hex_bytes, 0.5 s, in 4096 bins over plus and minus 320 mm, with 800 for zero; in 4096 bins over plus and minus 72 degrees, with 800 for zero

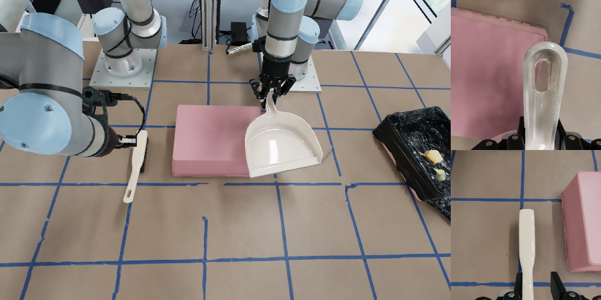R -237 549 327, -2 89 45, 100 0 3, 32. L 170 580 509, 4 98 -17, 97 0 23, 31. Camera 792, 5 86 50, 100 -6 0

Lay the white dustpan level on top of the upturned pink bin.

800800800800800800A269425E187582A7FD8DAFF1
